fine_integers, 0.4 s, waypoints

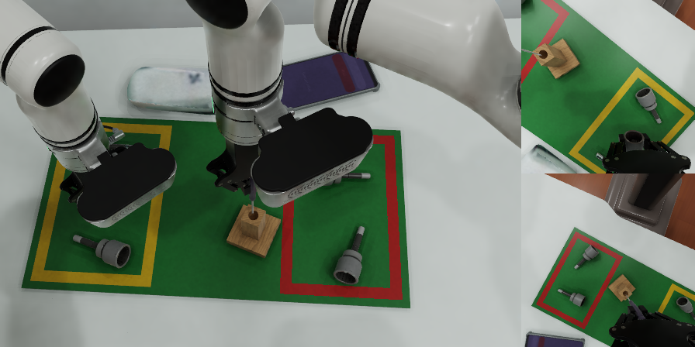R 368 -17 168, 0 0 -100, -38 93 0, 10. L 414 165 77, 9 6 -99, -53 85 0, 30. Camera 100 -4 763, 42 -4 -91, -9 -100 0
36788,-1742,16836,-6031,30779,33,1036,41439,16534,7666,-8292,29218,424,3010

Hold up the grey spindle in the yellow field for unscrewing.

36669,-1766,12678,-6018,30823,17,0,40893,17070,2668,-8327,29273,399,0
